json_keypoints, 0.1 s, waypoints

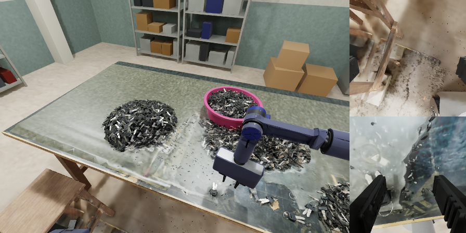R 526 -217 58, 1 -2 -100, -54 -84 2, 39. L 443 435 -234, 51 1 -86, 2 -100 0, 82. Base. Camera 217 0 669, 75 -1 -66, 0 -100 1
{"right": {"points": [525.4, -213.7, 178.1, 542.2, -191.7, 57.7, 510.5, -241.6, 58.7]}, "left": {"points": [381.2, 433.6, -130.8, 443.6, 383.9, -234.0, 441.7, 485.9, -233.8]}, "base": [0.0, 0.0, 0.000]}

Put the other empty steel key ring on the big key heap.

{"right": {"points": [523.5, -392.0, 171.7, 550.3, -384.7, 51.4, 497.4, -408.2, 52.1]}, "left": {"points": [381.3, 433.6, -130.8, 443.6, 383.9, -234.0, 441.8, 485.8, -233.8]}}
